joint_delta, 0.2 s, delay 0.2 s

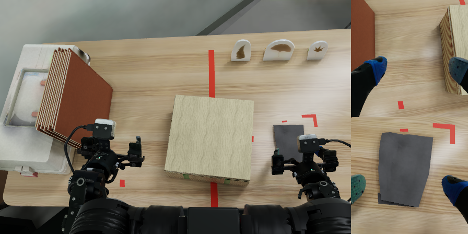R joints -19 37 -19 81 35 -7 -4, 251 -245 44, 74 3 -67, 7 -100 3, 94. L joints 36 -30 -17 121 -36 -5 40, 249 227 182, 74 -13 -66, -14 -99 3, 81. Camera 1 5 928, 37 10 -92, 2 -99 -11

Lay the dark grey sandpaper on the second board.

R500500500500500500500501 L437516598466569519493513
